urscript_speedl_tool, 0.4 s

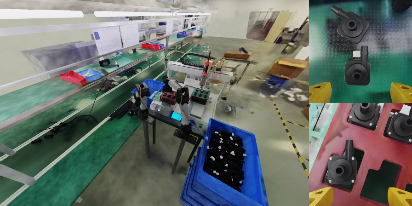R 150 713 1048, 9 87 48, 99 -2 -15, 53. L -242 918 1004, -32 92 23, 58 0 82, 57. Camera 1052, 0 64 77, 100 0 0

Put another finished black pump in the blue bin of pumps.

speedl(in_tool([0.008, -0.024, 0.028, 0.01, -0.01, -0.02]), a=5) # right
rq_move(115) # right
speedl(in_tool([-0.008, -0.001, 0.015, 0.02, 0.01, -0.02]), a=5) # left
rq_move(99) # left
